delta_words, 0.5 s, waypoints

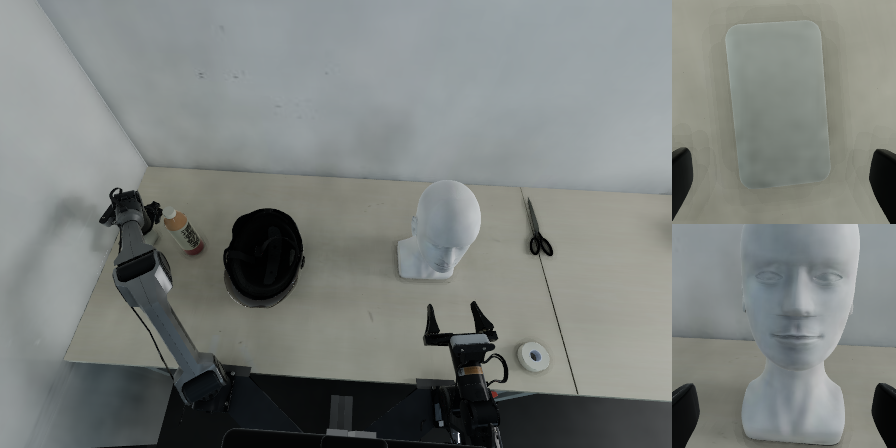R 289 804 255, -6 5 100, 100 1 6, 98. L -581 955 538, -25 96 13, 34 -3 94, 98. Camera 1012, 1 86 52, 100 -2 0

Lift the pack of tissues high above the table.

L left 11 down 27 away 3 ccw 1 tipleft 2 close 10
